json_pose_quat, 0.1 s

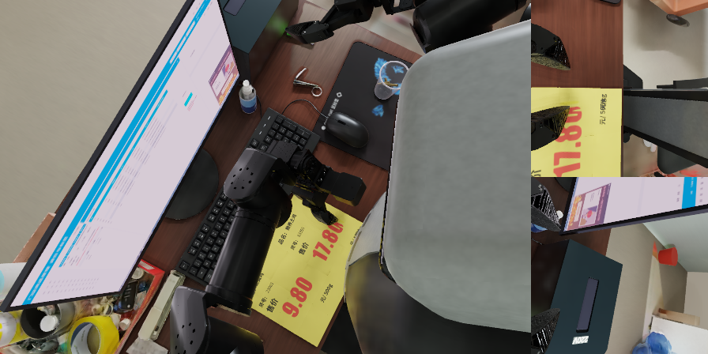R 380 -331 252, 79 22 -57, 26 -96 0, 92. L 92 -77 23, -60 0 -80, 1 100 -1, 46. Camera 201 90 889, 9 -17 -98, -88 -48 0
{"right": {"position": [0.380, -0.331, 0.252], "rotation": [0.061, -0.877, -0.119, -0.461], "gripper": 0.092}, "left": {"position": [0.092, -0.077, 0.023], "rotation": [0.318, -0.009, -0.948, 0.002], "gripper": 0.046}}

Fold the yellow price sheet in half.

{"left": {"position": [0.100, -0.075, 0.016], "rotation": [0.312, -0.009, -0.950, -0.002]}}
